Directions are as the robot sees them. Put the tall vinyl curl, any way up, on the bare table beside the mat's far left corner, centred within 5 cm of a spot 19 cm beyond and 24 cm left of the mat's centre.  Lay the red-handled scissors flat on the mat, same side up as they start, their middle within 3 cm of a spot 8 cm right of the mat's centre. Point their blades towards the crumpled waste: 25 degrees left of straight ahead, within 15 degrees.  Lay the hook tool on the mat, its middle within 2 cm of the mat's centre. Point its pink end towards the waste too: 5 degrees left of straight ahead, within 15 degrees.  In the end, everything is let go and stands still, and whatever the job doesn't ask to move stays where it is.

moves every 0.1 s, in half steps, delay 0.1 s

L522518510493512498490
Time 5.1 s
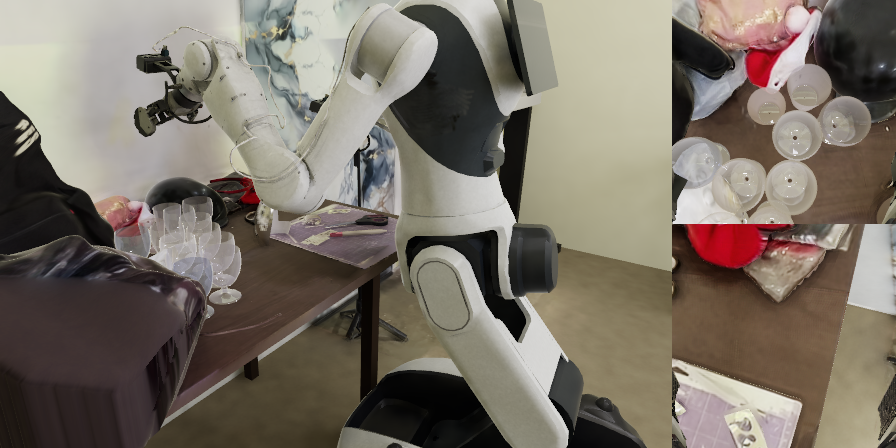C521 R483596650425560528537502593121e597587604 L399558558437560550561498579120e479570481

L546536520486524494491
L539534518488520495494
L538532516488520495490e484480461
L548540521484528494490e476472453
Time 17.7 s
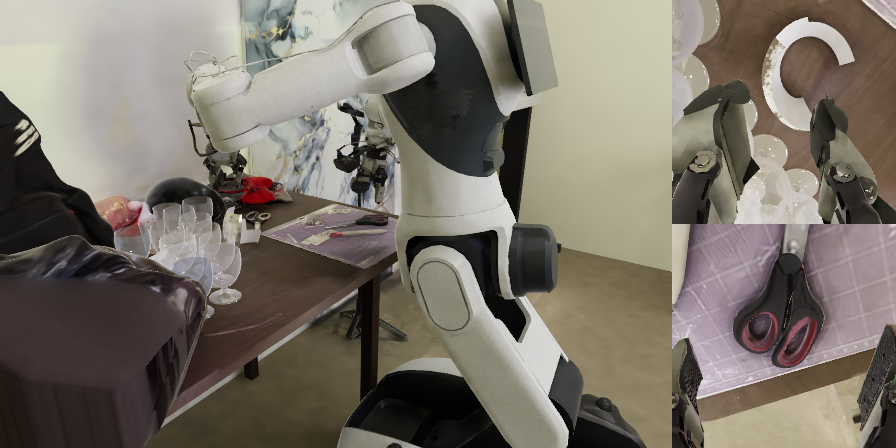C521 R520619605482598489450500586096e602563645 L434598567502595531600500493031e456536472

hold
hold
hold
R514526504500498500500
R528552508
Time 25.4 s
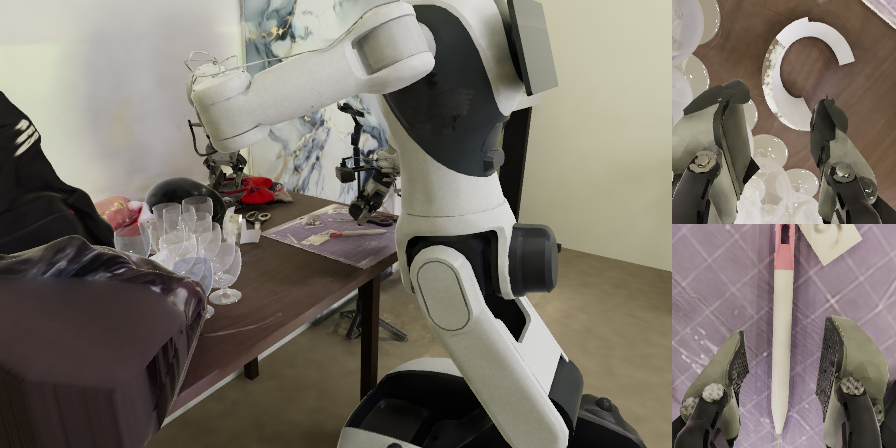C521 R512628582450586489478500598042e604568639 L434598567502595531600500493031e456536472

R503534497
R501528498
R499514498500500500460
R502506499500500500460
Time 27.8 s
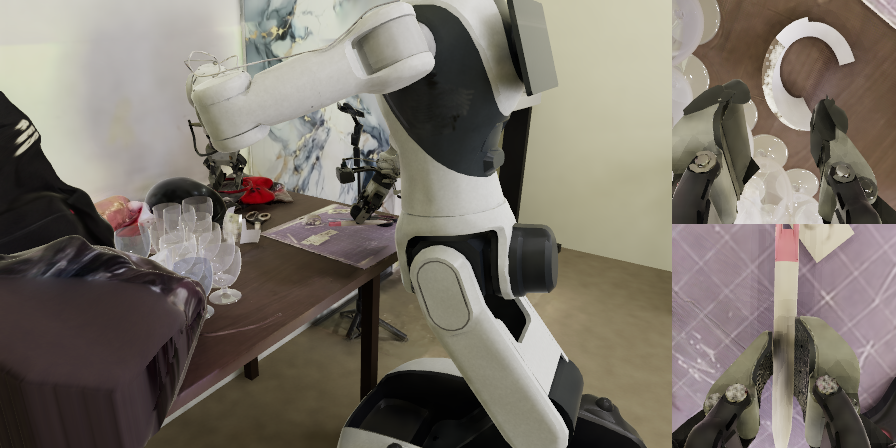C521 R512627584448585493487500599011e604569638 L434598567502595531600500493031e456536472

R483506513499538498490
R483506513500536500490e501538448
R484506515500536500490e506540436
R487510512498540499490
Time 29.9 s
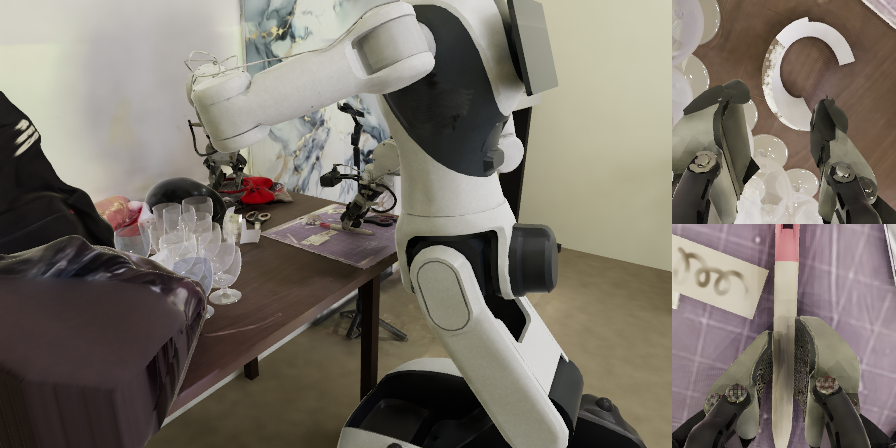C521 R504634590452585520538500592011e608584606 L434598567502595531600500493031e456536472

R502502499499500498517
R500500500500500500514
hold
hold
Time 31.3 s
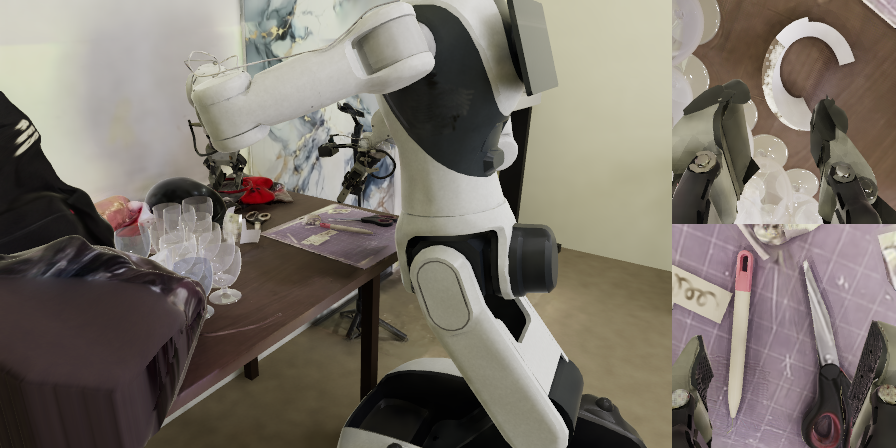C521 R503616603451586515529500596089e606583612 L434598567502595531600500493031e456536472

hold
hold
hold
hold
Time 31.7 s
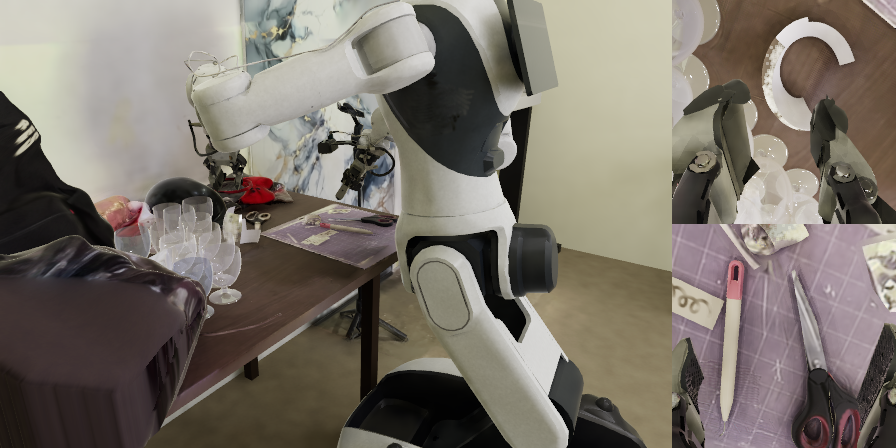C521 R503615604451586515529500596095e606582613 L434598567502595531600500493031e456536472

hold
hold
hold
hold
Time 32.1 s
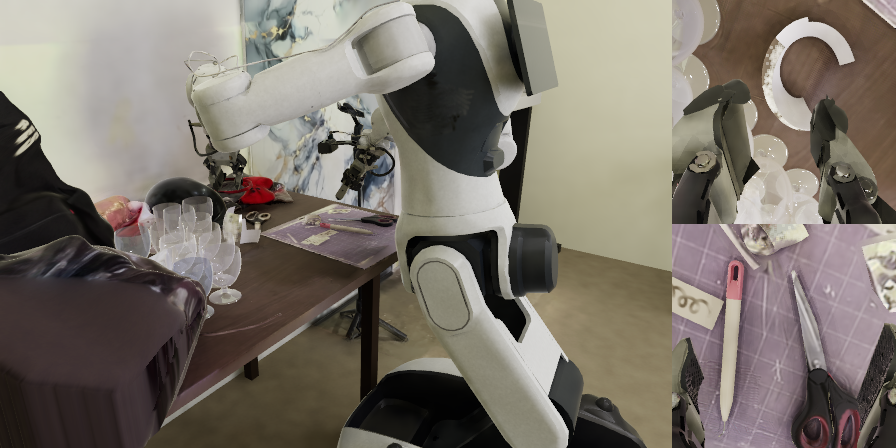C521 R503615604451586515529500596095e606582613 L434598567502595531600500493031e456536472

hold
hold
hold
hold
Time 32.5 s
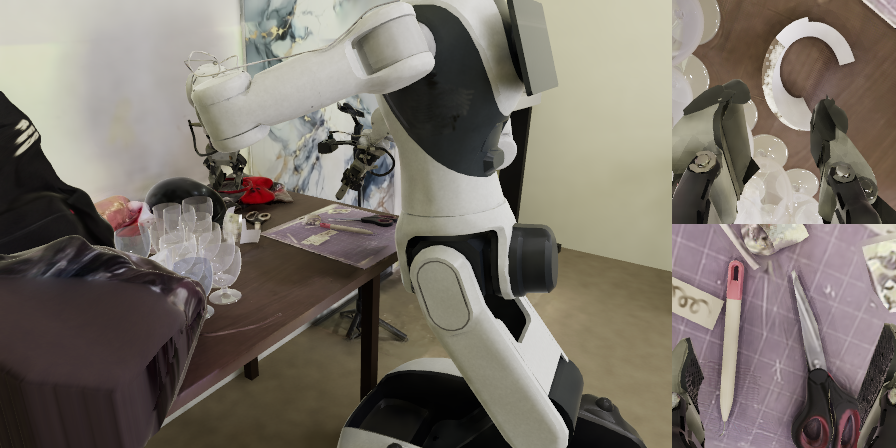C521 R503615604451586515529500596095e606582613 L434598567502595531600500493031e456536472

done
